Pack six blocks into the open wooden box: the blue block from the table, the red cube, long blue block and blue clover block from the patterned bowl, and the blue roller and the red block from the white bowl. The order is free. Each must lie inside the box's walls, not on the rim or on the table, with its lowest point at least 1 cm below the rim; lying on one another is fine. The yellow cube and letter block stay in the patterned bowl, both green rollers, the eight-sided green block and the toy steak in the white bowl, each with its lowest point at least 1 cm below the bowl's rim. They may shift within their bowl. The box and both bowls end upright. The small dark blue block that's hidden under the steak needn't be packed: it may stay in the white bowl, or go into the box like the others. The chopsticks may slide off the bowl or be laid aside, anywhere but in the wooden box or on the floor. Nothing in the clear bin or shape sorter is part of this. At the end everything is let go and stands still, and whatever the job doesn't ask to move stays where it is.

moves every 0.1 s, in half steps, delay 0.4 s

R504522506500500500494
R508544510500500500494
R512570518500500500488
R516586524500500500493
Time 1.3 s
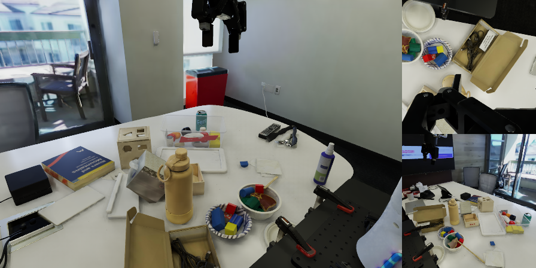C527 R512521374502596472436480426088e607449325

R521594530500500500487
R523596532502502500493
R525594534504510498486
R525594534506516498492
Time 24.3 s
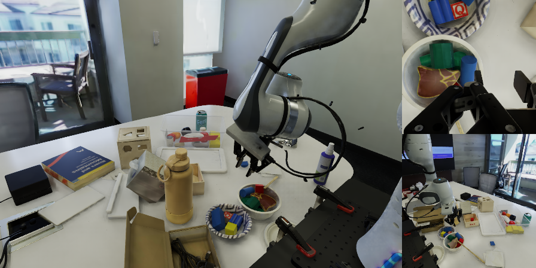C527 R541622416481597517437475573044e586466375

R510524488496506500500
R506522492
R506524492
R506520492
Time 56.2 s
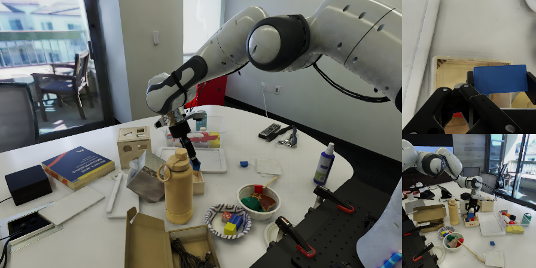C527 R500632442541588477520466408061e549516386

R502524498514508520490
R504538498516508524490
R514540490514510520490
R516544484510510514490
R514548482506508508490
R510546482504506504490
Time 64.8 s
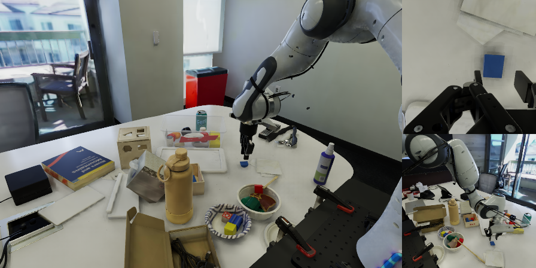C527 R556649480499600499509500400045e585503403

R494530518502506498500
R494530518502506498500
R494532516502506498500
R496534516502504498500
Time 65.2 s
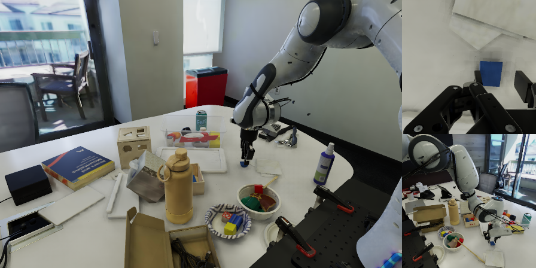C527 R556654479499600499509499400045e585506404

R496532516502504498500
R496526516502504498500
R496520516504504498500
R496518516504504498500
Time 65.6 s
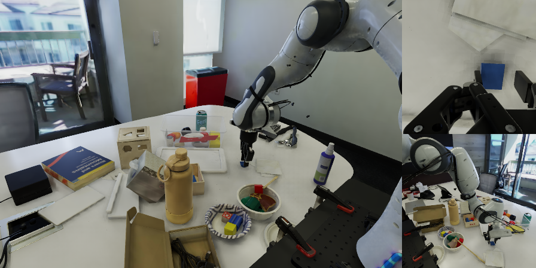C527 R556656479499600499509499400045e585508405

R496516514
R498516514
R498516512
R498516512
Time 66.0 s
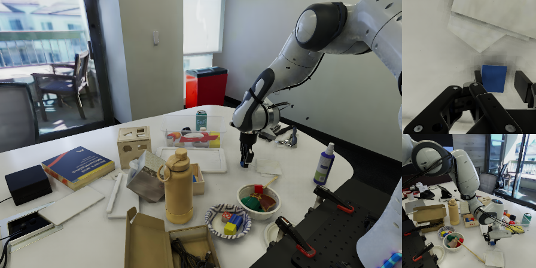C527 R556658479499600499509500400045e585509405

R498516512
R498516512
R498516512
R496514512
R496510510
R496506506
R498502504
hold
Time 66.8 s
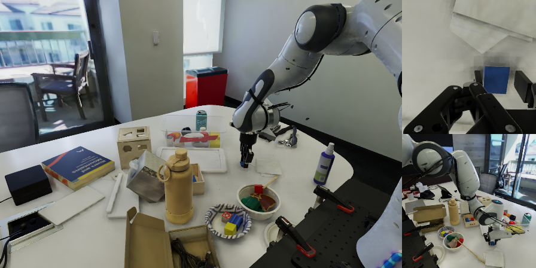C527 R556659480499600500507500400045e584510405

hold
R500500502500500498460
R500500502500500498460
R500502500500500498460
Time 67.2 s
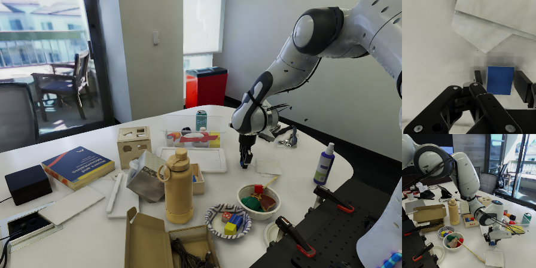C527 R556660481499600500507500400045e584511405

R502502500500500498467
R502502500498500498473
R502502500498500498473
R502502500498500498473
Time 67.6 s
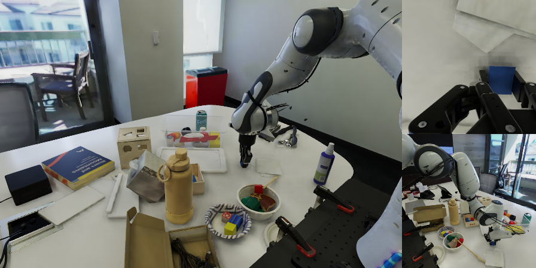C527 R556660481499600501507501400028e584511405

hold
R504502496
R504502496
R504502496
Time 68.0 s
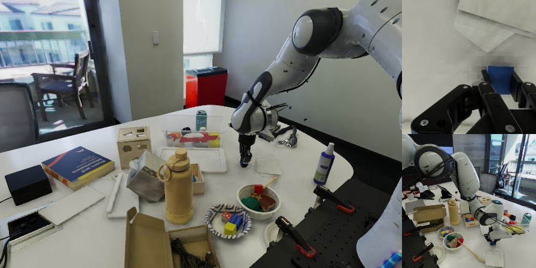C527 R556660482499600501506501400028e583511405

R506482490
R508462484
R496436476
R483412468
R463406453
R451408439
R439424429
R435440423
R433454425494498502490
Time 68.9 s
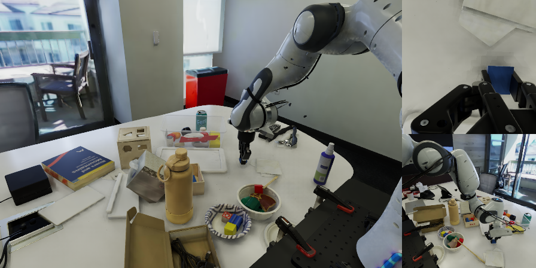C527 R553653482499600502506502400028e582507403

R433462427494496508490
R433464431492494518490
R431464435490492524490
R427464439493490530490
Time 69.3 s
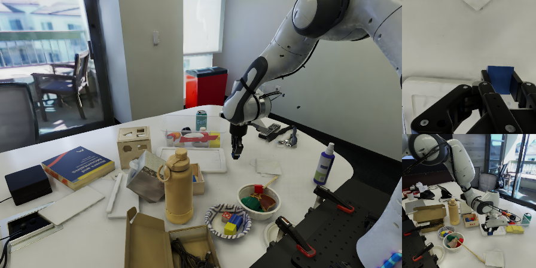C527 R539645475499600502507502400028e578500399

R427462443493488534490
R427462445493486536490
R425462445495486536490
R423464445497486534490
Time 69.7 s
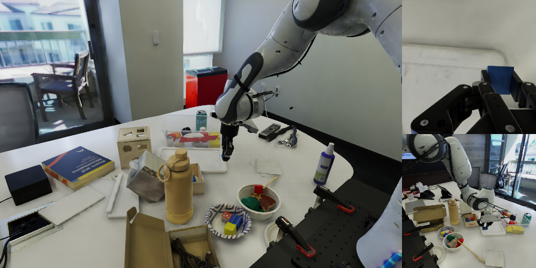C527 R529643468491600499509500400028e578498399

R421468445497486532490
R421472445498488524490
R421476447500490518490
R425478451500492510490
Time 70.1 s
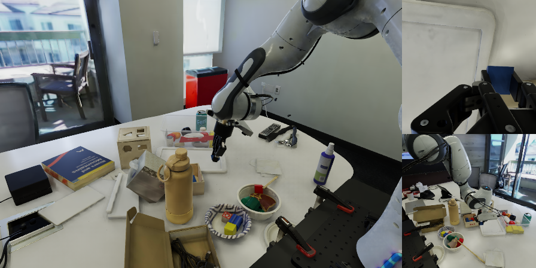C527 R515640461474596495513499401028e583497400

R427478451500494508490
R433480457500496504490
R439480463
R458482475
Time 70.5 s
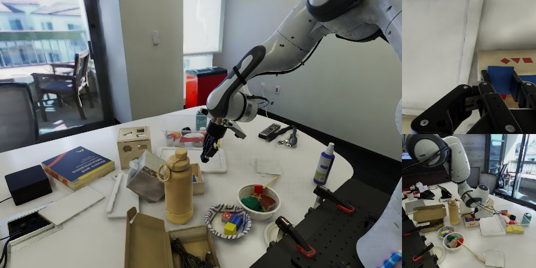C527 R505638456467594493517499401028e583497400

R466484483
R474486486
R476488488
R482488492
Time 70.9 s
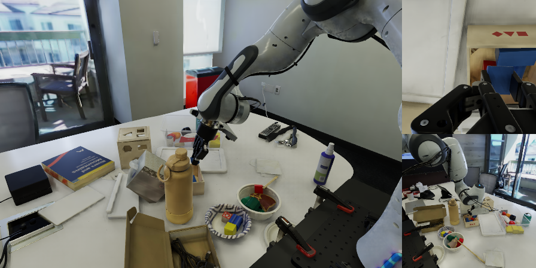C527 R496637450466594492518499402028e579497399

R484494494
R484498496
R486504498
R486508498
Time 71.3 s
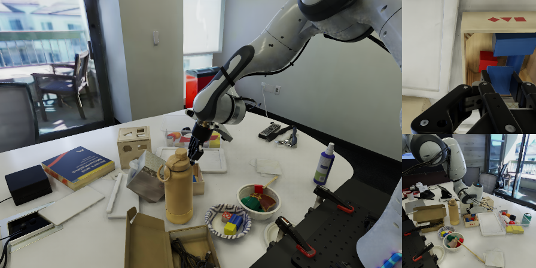C527 R492636448466594492518498402028e577497398

R486510500
R490506500
R492500502
R494496502
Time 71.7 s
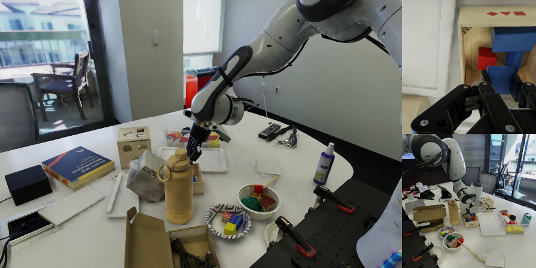C527 R491637447466594492518498402028e576498398

R494494502
R494492502
R496494502
R496494502
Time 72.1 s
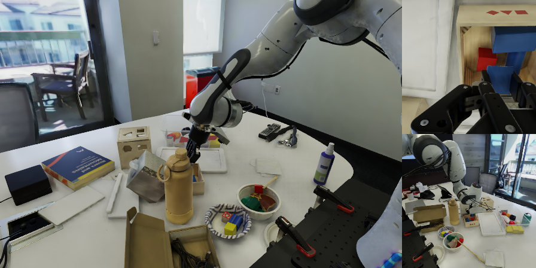C527 R490639447466594492518498402028e575499398

R496494500
R496494500
R496494500
R496494500
R496494500
R496494500
R498494500
R500494500
R500494500
R502496500
R502496500
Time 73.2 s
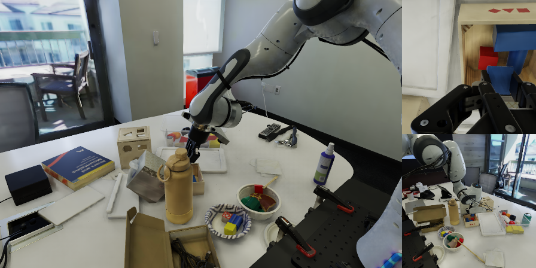C527 R490639447466594493518499402028e575499398

R502496500
R502496500
R502496500
R502496500
R502496500
R502496500
R502496500
R490514502
R480532504
R472550505
R466564503
R468570503
R470568503
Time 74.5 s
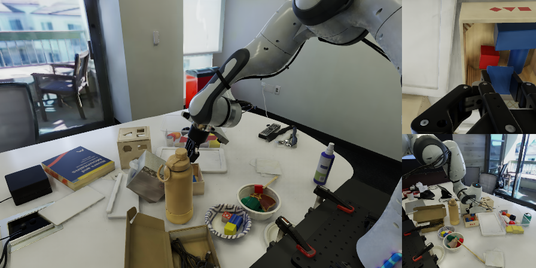C527 R489639447466594493518499402028e574500398

R474558506
R478550506
R484536508
R488526508
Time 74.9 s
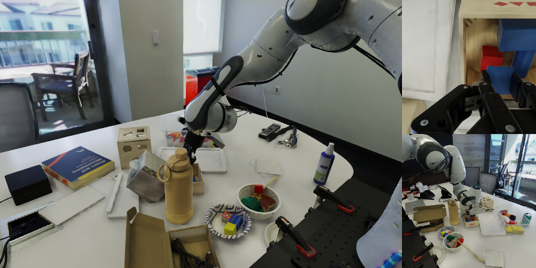C527 R486645447467594493519499402028e570505398

R492518506
R494514506
R496514504500502502514
R496514502500502502507
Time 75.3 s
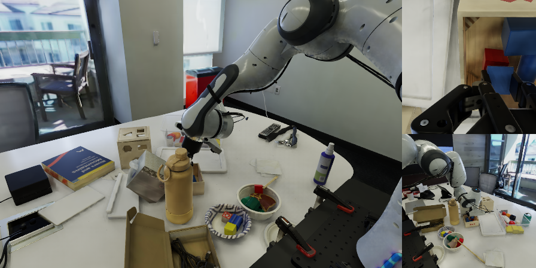C527 R484650447466594493519499402028e568509399

R496514502500502502507
R496512500
R496512500
R498512500
